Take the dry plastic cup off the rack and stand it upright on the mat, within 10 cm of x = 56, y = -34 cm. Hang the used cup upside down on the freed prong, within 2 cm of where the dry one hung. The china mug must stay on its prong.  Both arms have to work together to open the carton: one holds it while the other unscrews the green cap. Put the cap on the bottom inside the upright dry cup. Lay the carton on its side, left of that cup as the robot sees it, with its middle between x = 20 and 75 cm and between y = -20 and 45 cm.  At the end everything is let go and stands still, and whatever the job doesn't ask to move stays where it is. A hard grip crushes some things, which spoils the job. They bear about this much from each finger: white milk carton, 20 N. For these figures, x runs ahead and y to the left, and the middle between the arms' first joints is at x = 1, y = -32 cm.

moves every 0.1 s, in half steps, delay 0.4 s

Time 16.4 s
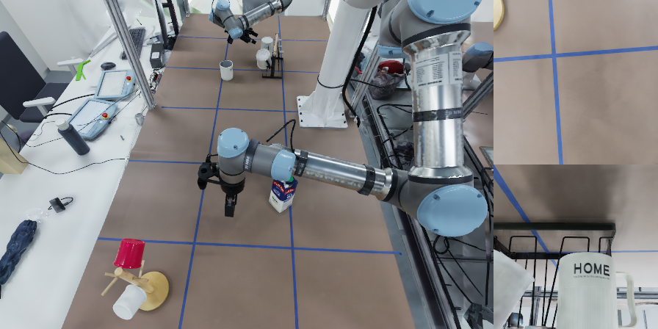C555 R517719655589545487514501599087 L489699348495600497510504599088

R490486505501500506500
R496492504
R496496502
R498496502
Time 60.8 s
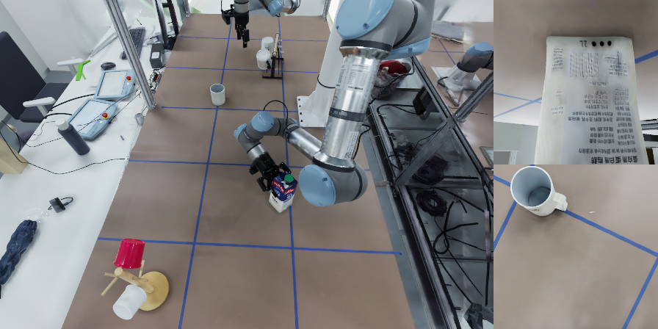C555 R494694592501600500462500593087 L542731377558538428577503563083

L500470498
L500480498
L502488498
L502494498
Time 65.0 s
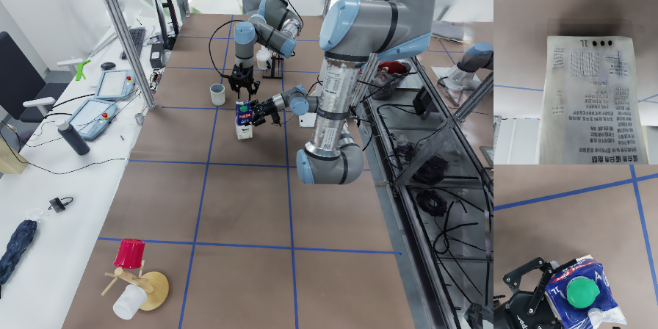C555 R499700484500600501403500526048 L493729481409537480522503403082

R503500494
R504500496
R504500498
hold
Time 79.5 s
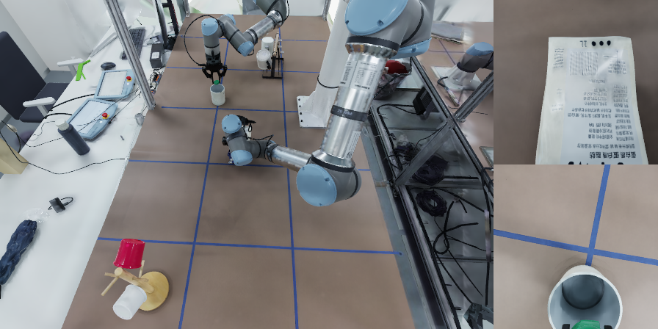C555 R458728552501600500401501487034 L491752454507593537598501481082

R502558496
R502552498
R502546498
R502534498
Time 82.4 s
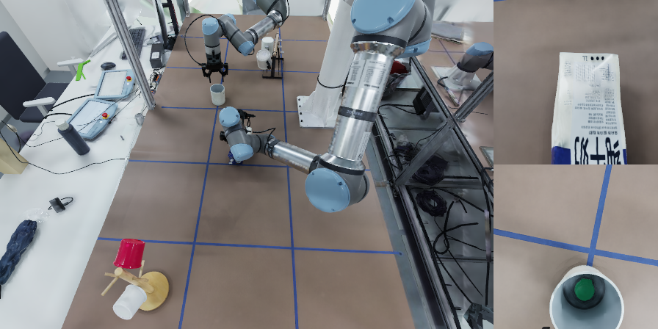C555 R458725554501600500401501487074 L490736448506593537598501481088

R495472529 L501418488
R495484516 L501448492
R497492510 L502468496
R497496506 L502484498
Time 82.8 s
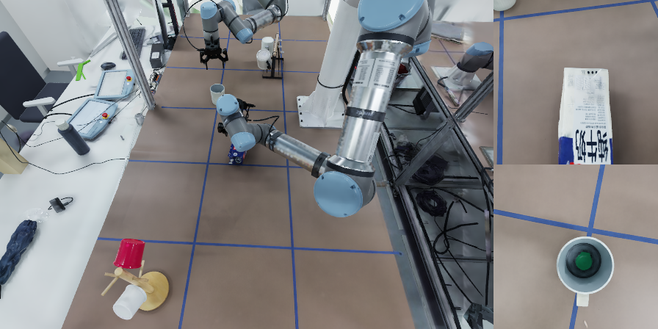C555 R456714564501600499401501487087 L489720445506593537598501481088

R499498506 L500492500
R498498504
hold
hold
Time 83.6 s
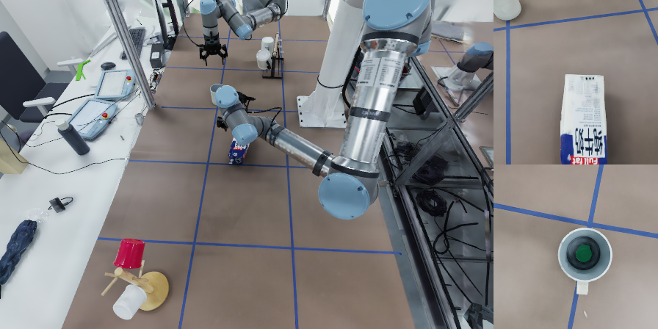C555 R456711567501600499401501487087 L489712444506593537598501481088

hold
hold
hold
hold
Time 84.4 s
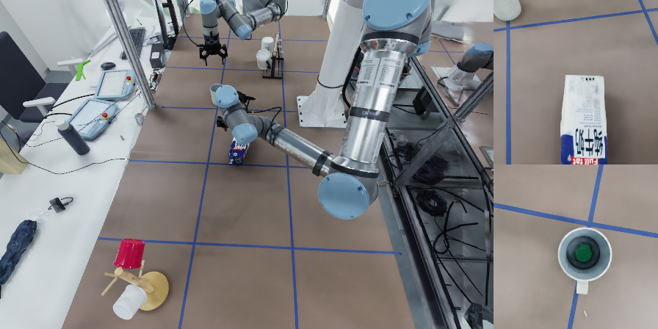C555 R456711567501600500401501487087 L489711444506593537598501481088

hold
hold
hold
hold
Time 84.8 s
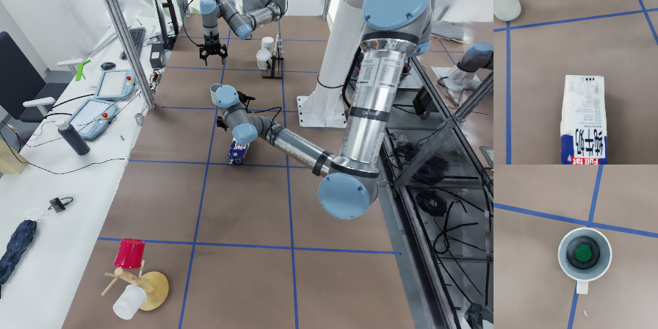C555 R456711567501600500401501487087 L489711444506593537598501481088

done
